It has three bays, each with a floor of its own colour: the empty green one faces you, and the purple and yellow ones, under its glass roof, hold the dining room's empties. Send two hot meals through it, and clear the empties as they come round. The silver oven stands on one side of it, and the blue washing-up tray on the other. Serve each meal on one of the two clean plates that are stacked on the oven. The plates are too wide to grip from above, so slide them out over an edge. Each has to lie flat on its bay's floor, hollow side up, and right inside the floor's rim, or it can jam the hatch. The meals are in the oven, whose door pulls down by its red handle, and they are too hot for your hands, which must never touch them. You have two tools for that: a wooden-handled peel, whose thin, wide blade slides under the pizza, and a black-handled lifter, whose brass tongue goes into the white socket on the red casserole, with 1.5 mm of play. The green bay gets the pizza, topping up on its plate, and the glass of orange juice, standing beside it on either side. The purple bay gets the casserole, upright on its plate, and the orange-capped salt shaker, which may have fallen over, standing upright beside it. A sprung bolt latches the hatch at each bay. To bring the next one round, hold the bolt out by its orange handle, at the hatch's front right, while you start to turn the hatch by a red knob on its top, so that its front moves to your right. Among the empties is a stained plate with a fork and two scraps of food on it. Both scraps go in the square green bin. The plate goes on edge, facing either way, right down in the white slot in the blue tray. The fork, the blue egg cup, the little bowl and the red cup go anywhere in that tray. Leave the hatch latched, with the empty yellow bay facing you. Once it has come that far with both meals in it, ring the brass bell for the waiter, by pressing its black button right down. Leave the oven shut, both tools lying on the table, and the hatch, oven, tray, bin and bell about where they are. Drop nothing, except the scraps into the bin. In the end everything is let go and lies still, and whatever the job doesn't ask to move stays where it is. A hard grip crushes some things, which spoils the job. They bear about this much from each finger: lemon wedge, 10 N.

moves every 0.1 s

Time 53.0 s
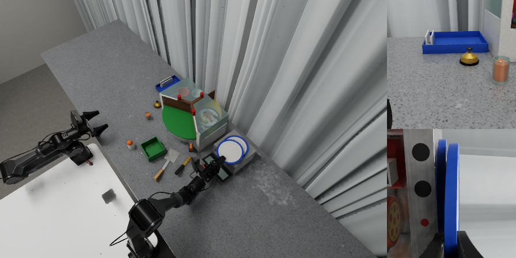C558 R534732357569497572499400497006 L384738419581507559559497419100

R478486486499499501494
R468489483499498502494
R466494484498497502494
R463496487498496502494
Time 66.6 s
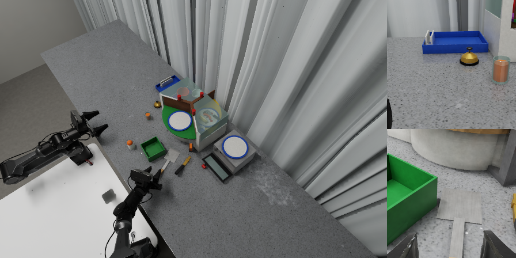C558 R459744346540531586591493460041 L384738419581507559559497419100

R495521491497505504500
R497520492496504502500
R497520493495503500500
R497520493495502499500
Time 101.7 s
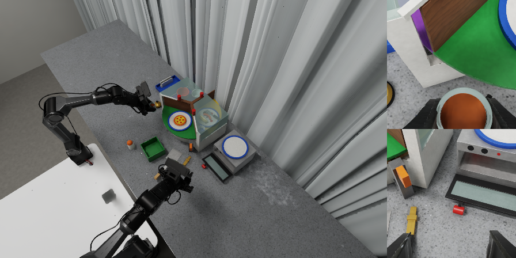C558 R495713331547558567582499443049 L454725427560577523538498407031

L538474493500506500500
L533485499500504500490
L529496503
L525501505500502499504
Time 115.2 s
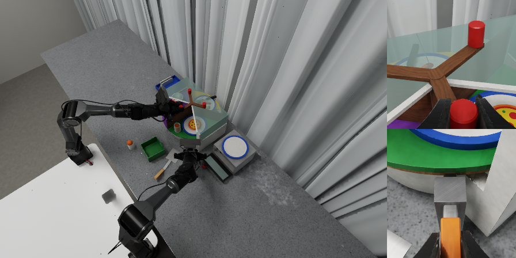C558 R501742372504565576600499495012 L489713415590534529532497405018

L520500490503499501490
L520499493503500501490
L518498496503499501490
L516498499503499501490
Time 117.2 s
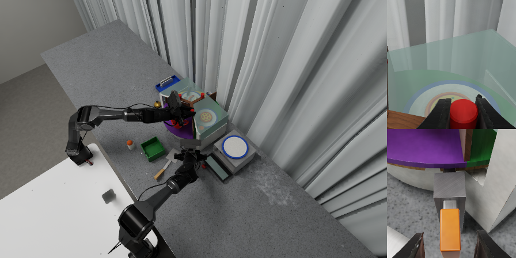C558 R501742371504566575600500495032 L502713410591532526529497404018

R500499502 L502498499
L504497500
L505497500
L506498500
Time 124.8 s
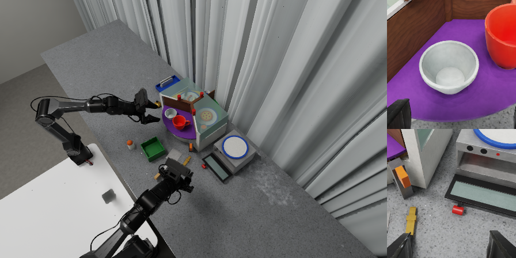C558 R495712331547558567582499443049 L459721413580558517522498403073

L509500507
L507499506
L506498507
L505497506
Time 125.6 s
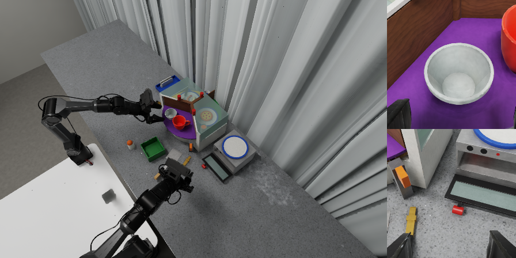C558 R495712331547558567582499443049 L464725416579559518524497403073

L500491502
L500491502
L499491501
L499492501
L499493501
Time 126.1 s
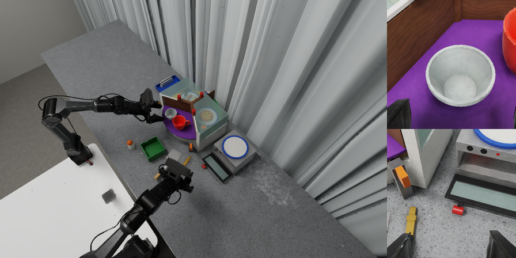C558 R495712331547558567582499443049 L464724417579559518524497403073

L499493500
L499494500
L499495500
L499497500
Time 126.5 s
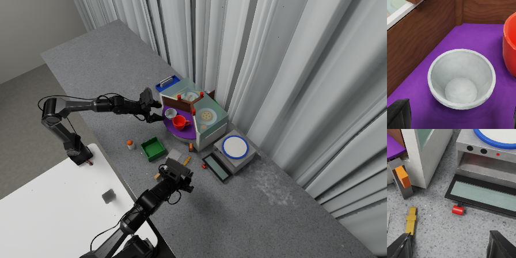C558 R495712331547558567582499443049 L464723417579558519525497403073

L499498500
hold
hold
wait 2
L509506502
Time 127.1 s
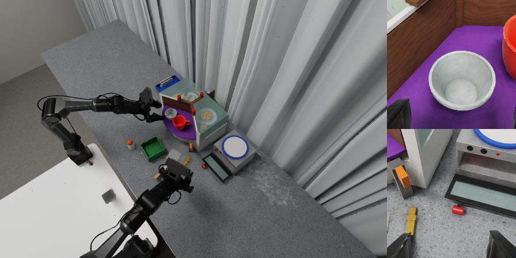C558 R495712331547558567582499443049 L464722417580557519525497403073

L516510504
L518511504
L518514504500500500500
L517512504
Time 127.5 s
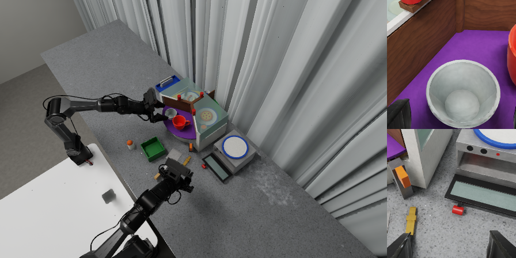C558 R495712331547558567582499443049 L468725418580557519524498403073

L516510503
L513508503
L510507502
L509507502
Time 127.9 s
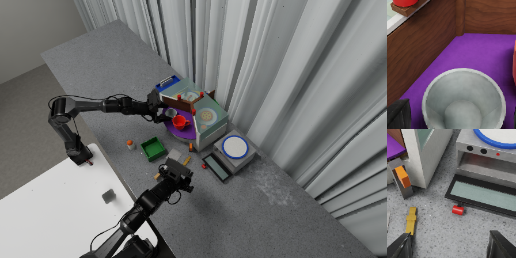C558 R495712331547558567582499443049 L472727419580557519524498403073

L508506502
L508507502
L508508502
L506506501
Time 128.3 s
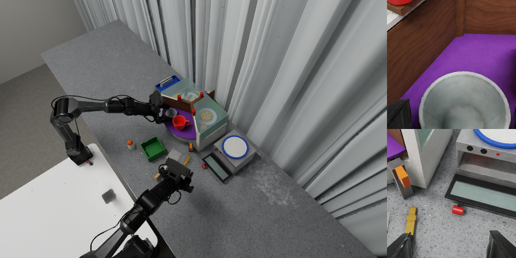C558 R495712331547558567582499443049 L474729420580558519524498403073

L504504501
L502502500
L502501501
hold
L502501500500500500478
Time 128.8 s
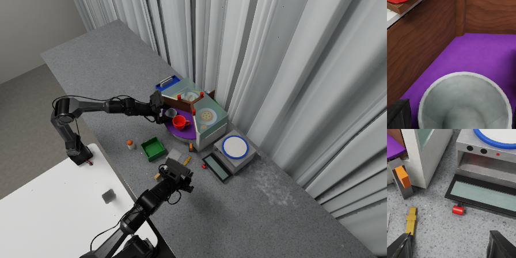C558 R495712331547558567582499443049 L474730420580557519524498403068

L501501500499500500478
L501500500499500500488
L500500500500500500493
L500500500500500500493
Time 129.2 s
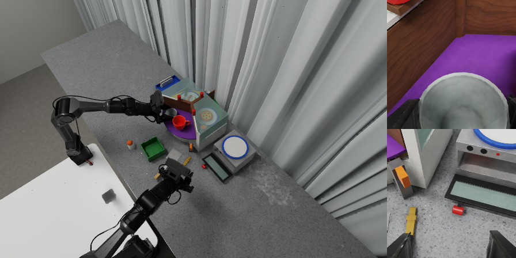C558 R495712331547558567582499443049 L474730420580557519524498403059

L500500500500500500493
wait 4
L499489500
L498477500
L483478503500498501490
L468483505500497502490
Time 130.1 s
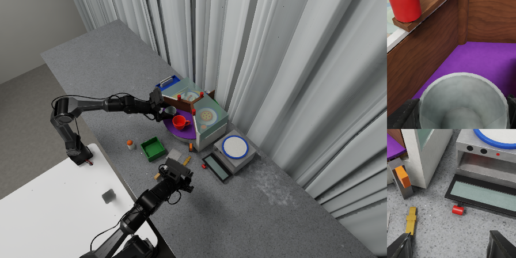C558 R495712331547558567582499443049 L473725420579558519525498403059

L461489506499496502490
L458494509499495502490
L457497512499494502490
L456499514499493502490
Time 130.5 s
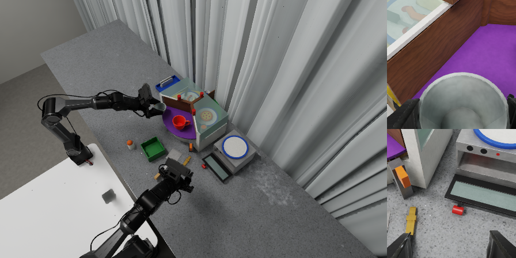C558 R495712331547558567582499443049 L460722424578559523531497405059

L459500521499491502490
L462502526499490502490
L465503530499489502490
L476505520500493502490
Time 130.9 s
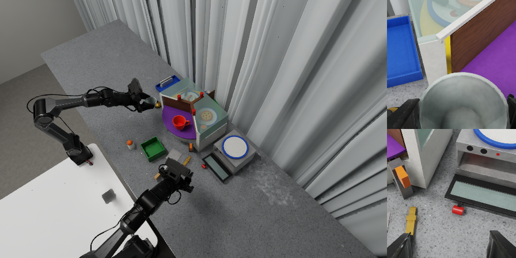C558 R495712331547558567582499443049 L448721433575559532541497409059

L481506524499492503490
L483507531499491503490
L482508538499489504490
L488507528499492503490
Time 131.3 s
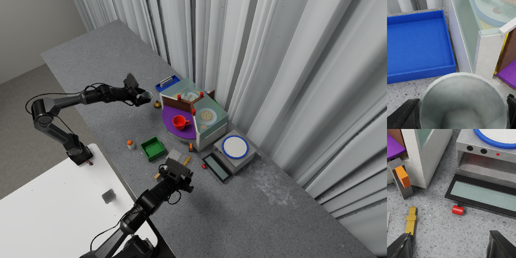C558 R495712331547558567582499443049 L442721443571559539550497414059

L495509530499493503490
L499511535498492504490
L500513542498491504490
L504513544498491504490
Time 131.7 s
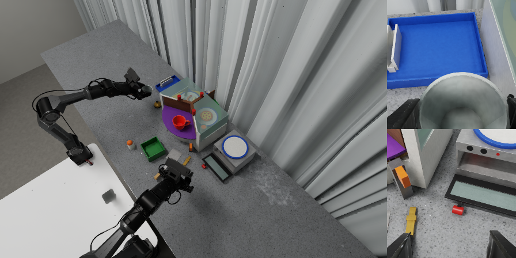C558 R495712331547558567582499443049 L442722454566560545558497419059

L508514543498492504490
L511513541499493503490
L514513539499494502490
L518512538499495502490
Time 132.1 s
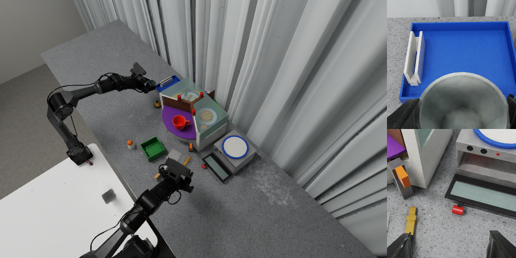C558 R495712331547558567582499443049 L446726468561562549564497423059

L520511536500496501490
L523510533
L526509530501499500490
L528508527501499499490
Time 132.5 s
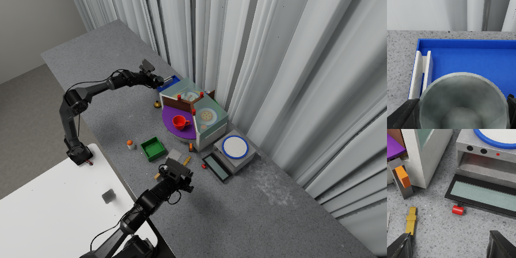C558 R495712331547558567582499443049 L455731480560562551566497425059

L531507523502500499490
L533505519503501498490
L533503517503501498490
L532504513503502497490
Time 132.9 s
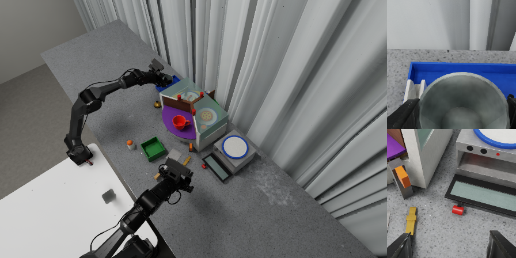C558 R495712331547558567582499443049 L466737489561560552566497425059

L532505509503502497490
L531506505503502497490
L531504504503503497490
L521496501503502497490
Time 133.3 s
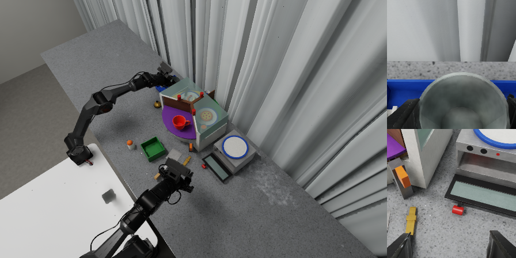C558 R495712331547558567582499443049 L476746493562559551565497424059

L510487498503501498490
L503480496502501498490
L501476495502501497490
L501476495503501498490
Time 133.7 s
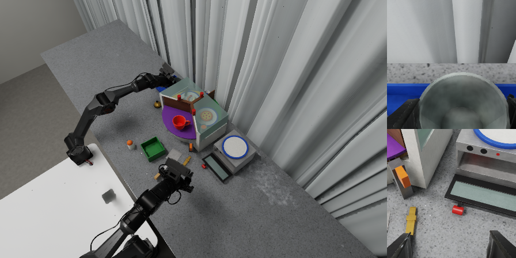C558 R495712331547558567582499443049 L478747493563559551565497424059

L500477495503501498490
L500478495502501498490
L500481496
L500489498
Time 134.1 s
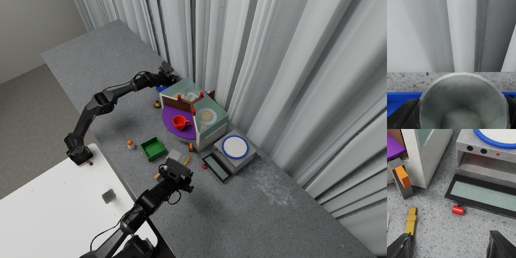C558 R495712331547558567582499443049 L478742492564557551564497423059

L502505501
L504516503
L504519503
L505523504
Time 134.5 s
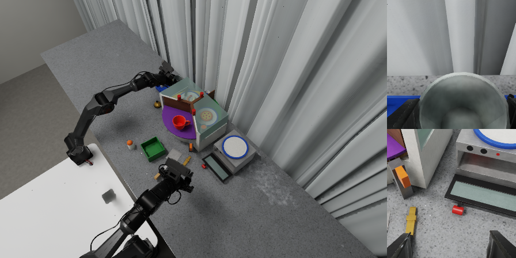C558 R495712331547558567582499443049 L478743492565556552564497423059

L504525504
L504523504
L503520503
L503518503
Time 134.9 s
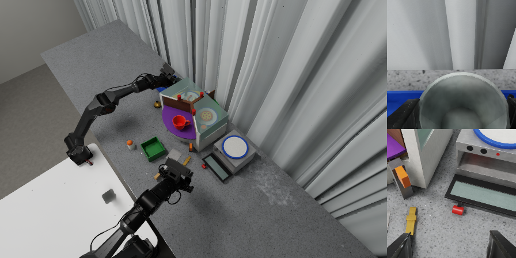C558 R495712331547558567582499443049 L479747493564557551564497423059

L503518503
L502516503
L502516502
L502515502
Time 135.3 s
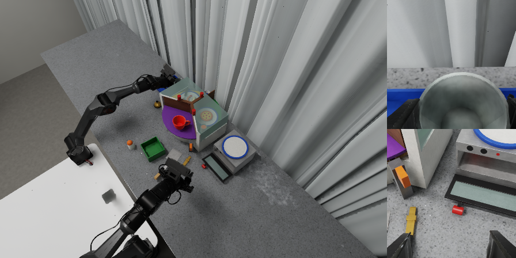C558 R495712331547558567582499443049 L480749493564557551564497423059

L501513502
L501512502
L501511501
L501510501
L501510501
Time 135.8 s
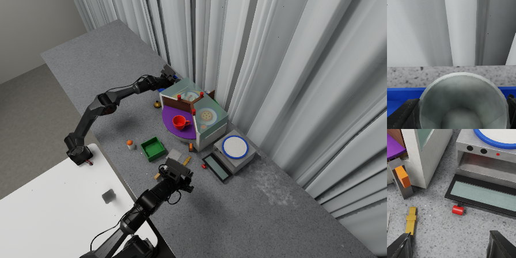C558 R495712331547558567582499443049 L480750493564557551564498423059

L501510501
L500509501
L500506501
L500502501
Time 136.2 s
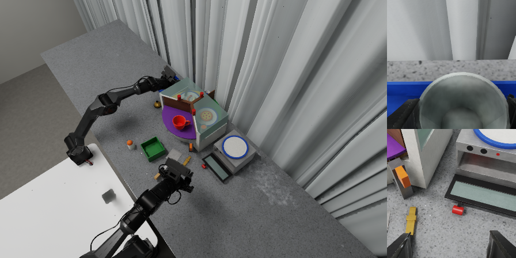C558 R495712331547558567582499443049 L480753493564557551564497423059

hold
L500498500
L500498500
L500498501
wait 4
L500498500500500499514
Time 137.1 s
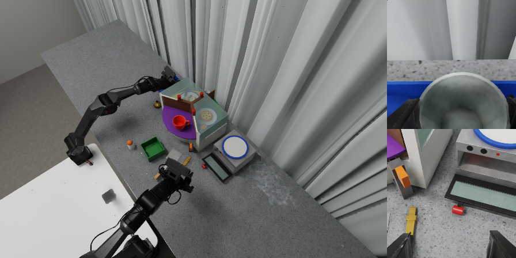C558 R495712331547558567582499443049 L480753493564557551564497423061

L500499500500500500509
L500499500500500500505
hold
hold
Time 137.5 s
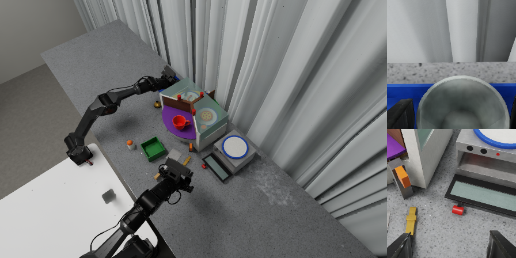C558 R495712331547558567582499443049 L480752494564557551564497423069

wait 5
L496488497
L493476495
L485462493501499499500
L478454493
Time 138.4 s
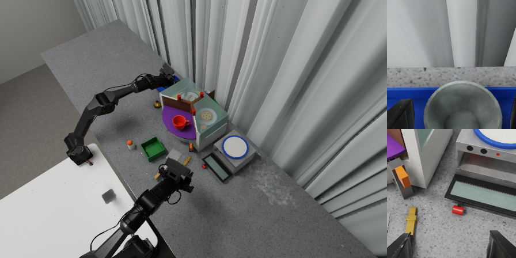C558 R495712331547558567582499443049 L478745492564557552564498423069

L471451492502498497500
L467453492502497497500
L466457486502498497513
L470460480502499496513
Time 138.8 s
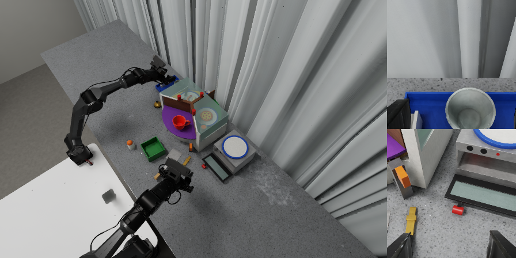C558 R495712331547558567582499443049 L468727487565553554565498424077

L477465469502502496507
L484468461502504495500
L493478458502506496500
L501487456501507497500
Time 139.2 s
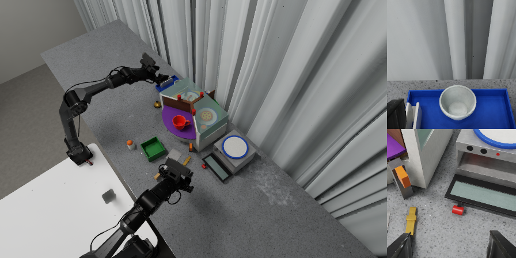C558 R495712331547558567582499443049 L461714476570548554562497422080

L505495460501507498500
L507501460500508499500
L509504459499508500500
L511506460499508500500
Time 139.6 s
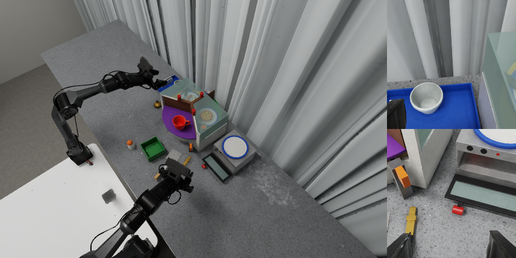C558 R495712331547558567582499443049 L462709461575546548555498416080

L513508459499509500500
L513511459499509500500
L514513459499509501500
L515515459499510501500
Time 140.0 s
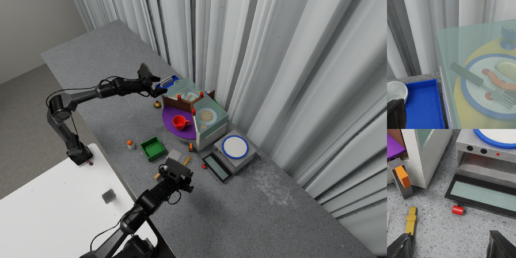C558 R495712331547558567582499443049 L464708447580545540546497411080

L516517458499510501500
L516518459499510502500
L517520458499510502500
L517522458498510503500
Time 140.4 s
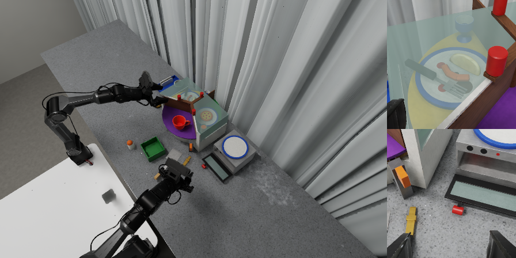C558 R495712331547558567582499443049 L467709432584545531535498406080

L516523459498510503500
L516525459498510503500
L516527460499510503500
L515527463499509503500
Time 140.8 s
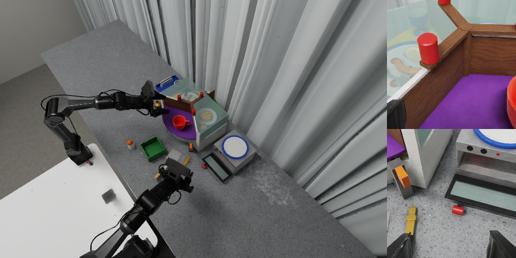C558 R495712331547558567582499443049 L470712419586546521525498403080

L513524473499506503500
L511520477499505503500
L509518480499505503500
L508519481499505503500
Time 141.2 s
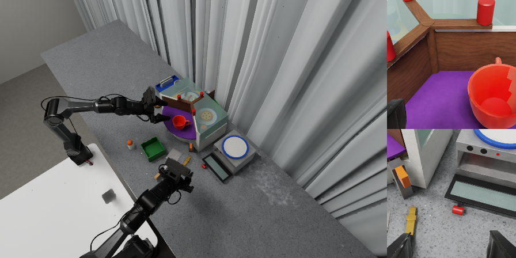C558 R495712331547558567582499443049 L472714411587547515518498402080

L508519484499504503500
L507518486499503502500
L507516488499503502500
L507516489499502502500
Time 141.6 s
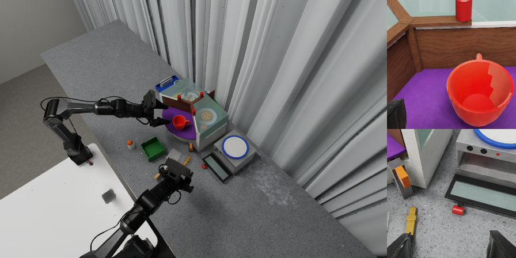C558 R495712331547558567582499443049 L472715406588547512515498401080

L507516490499502502500
L507516489499502502500
L507516492499502502500
L506516495
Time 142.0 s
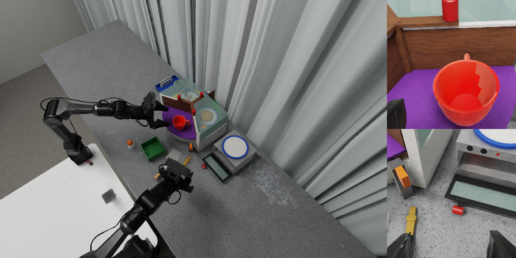C558 R495712331547558567582499443049 L473715404588547510513497401080

L506516498
L506516498
L506516499
L506516499
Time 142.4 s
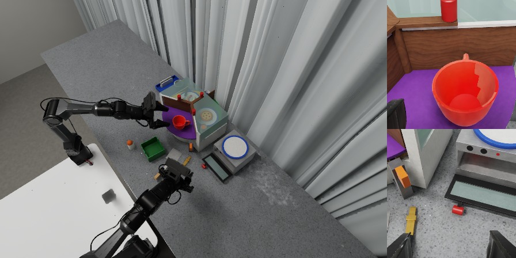C558 R495712331547558567582499443049 L473715404588546510513497401080

L506515499
L505514499
L503510499
L501505500
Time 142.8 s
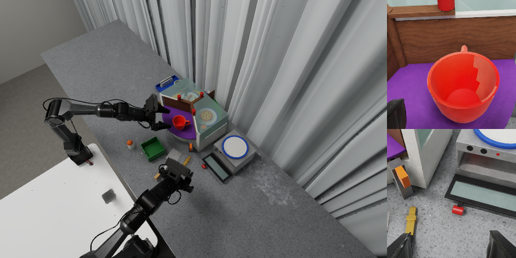C558 R495712331547558567582499443049 L474718403587548509512497401080

hold
hold
hold
L510503501
L518506502
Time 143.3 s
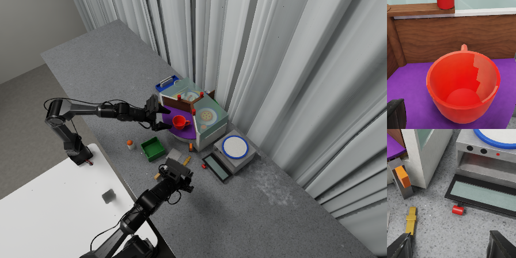C558 R495712331547558567582499443049 L476720403587549509512497401080

L519505502
L518503502
L516500502
L515498501
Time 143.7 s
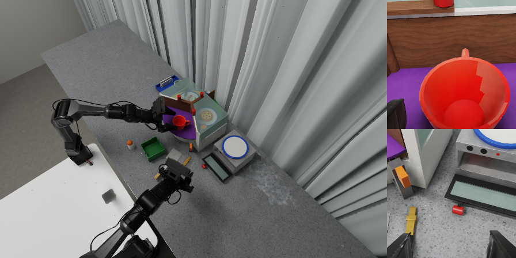C558 R495712331547558567582499443049 L481723404586550509512497401080

L511497501
L509496501
L508495501
L507494501
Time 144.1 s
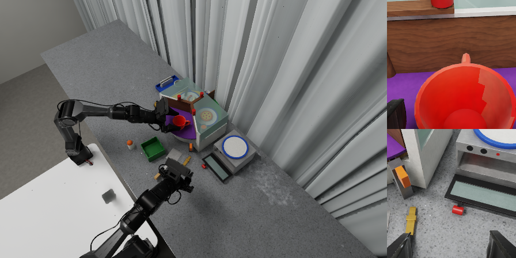C558 R495712331547558567582499443049 L484725404586550509512497401080

L506496501
L506496501
L504495500
L502493500
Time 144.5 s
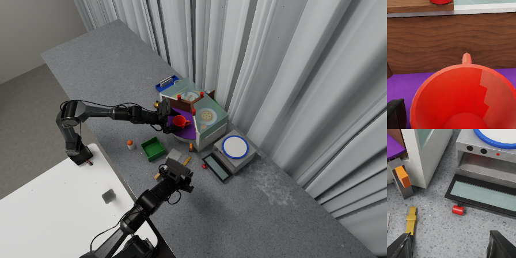C558 R495712331547558567582499443049 L486727404586550509512497401080

L501490500
L500490500
L500490500
L500492500500500498473
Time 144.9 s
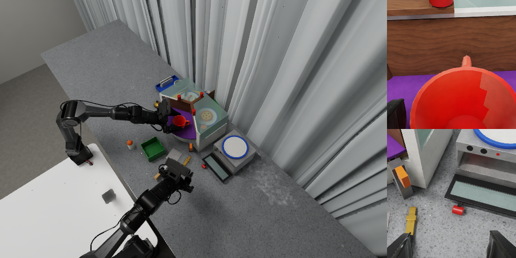C558 R495712331547558567582499443049 L486727404586550509512497401075

L500492500501500499473
L499494500501500499485
L499495500501500499491
L499496500501500499491
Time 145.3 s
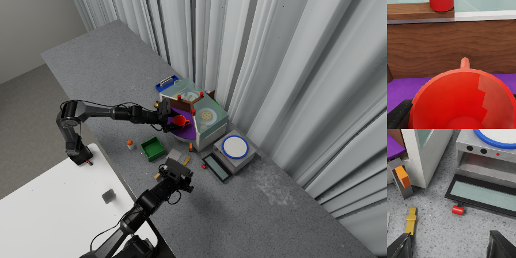C558 R495712331547558567582499443049 L487726404586549509513497401064

L499496500500500499491
L499496500
L499497500
hold
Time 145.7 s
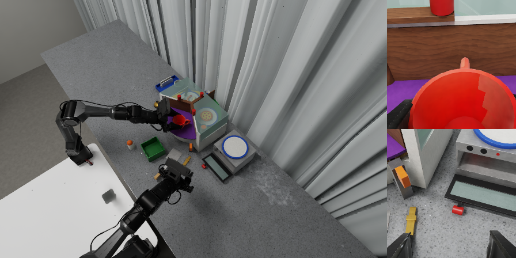C558 R495712331547558567582499443049 L486725404587549510513497401064

hold
hold
hold
L500489501
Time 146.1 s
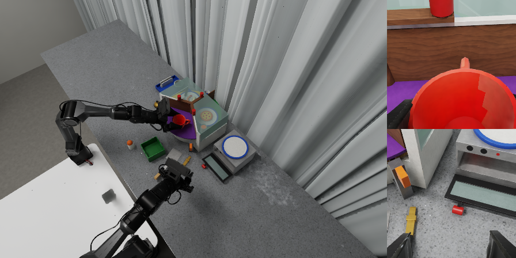C558 R495712331547558567582499443049 L486725404587549509512497401064

L499477501
L487467512501499500490
L475462522502498499490
L470466530502497499490
